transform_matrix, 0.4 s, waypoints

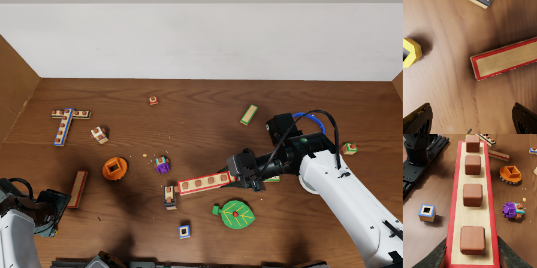R 229 -37 210, -15 87 -47, 96 25 14, 31. L 159 439 90, 25 20 -95, 95 -25 19, 62. Camera 54 4 754, 49 3 -87, 3 -100 -2
right matrix: -0.237 0.959 -0.154 0.229 0.425 0.245 0.871 -0.037 0.874 0.141 -0.466 0.210; gripper: 0.031
left matrix: 0.196 0.949 0.247 0.159 0.947 -0.248 0.202 0.439 0.253 0.194 -0.948 0.090; gripper: 0.062

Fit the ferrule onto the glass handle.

right matrix: -0.233 0.960 -0.156 0.228 0.415 0.243 0.877 -0.037 0.880 0.140 -0.455 0.214; gripper: 0.000
left matrix: -0.250 0.967 -0.046 0.123 0.934 0.253 0.253 0.483 0.256 0.020 -0.966 0.081
